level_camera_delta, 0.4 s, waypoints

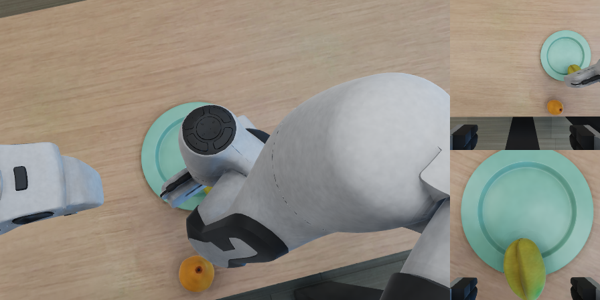R -20 788 164, 0 100 0, 82 0 58, 78. L -229 496 53, 2 100 -2, 97 -1 23, 78. Camera 913, 0 97 26, 100 0 0

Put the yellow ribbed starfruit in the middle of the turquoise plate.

R519489480500490500501
